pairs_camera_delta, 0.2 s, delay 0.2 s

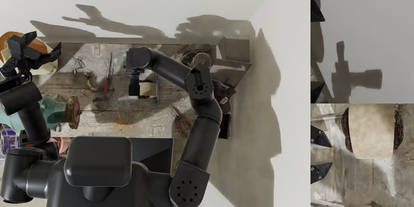R -89 -160 1308, -3 -2 100, -100 -2 -3, 27. L -419 -267 1089, 33 -71 62, 92 40 -3, 103. Camera 1352, 1 -9 -100

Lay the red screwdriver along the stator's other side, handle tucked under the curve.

R: position x=-111 y=+0 z=-5 rotation rx=+8.0 ry=-8.5 rz=+6.6 grip=+9
